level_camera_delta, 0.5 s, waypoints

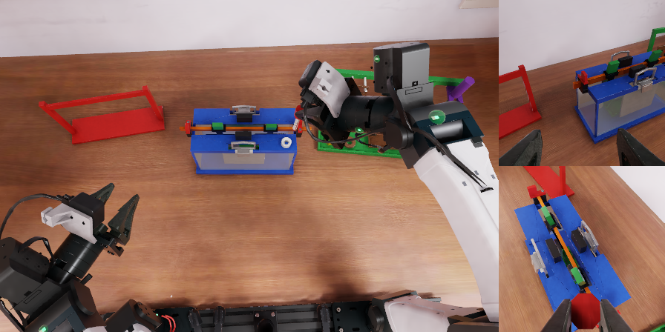R 98 514 302, -67 62 41, 47 -9 88, 17. L -228 549 152, 40 21 89, 91 0 -41, 47. Camera 797, 0 94 35, 100 0 0

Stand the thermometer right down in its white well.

R494508488499497505483 L500500500500500500499
